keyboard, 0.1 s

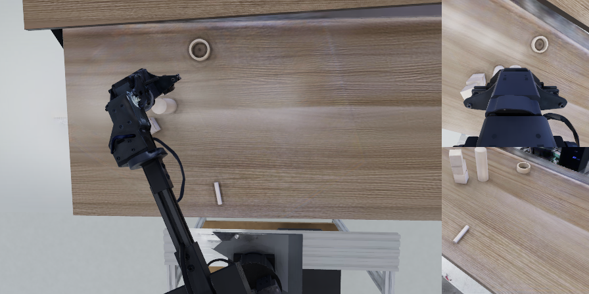R -162 632 29, 4 98 21, 88 -13 45, 29. Camera 771, -9 99 -11, 100 9 0

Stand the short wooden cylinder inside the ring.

> d14 f8 w19 i1 e2 l2 x29
